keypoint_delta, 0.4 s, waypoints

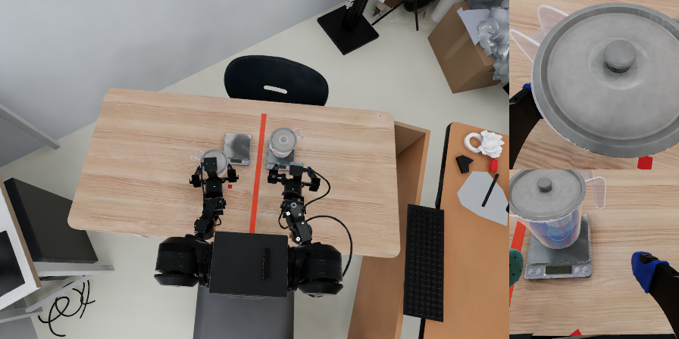R 147 1061 336, 12 50 86, 99 0 -14, 94. L -131 1103 353, -8 52 85, 99 0 10, 86. Camera 1182, 1 96 30, 100 -1 0

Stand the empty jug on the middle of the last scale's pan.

R500500500495500501504500499 L536490562501494494540493515
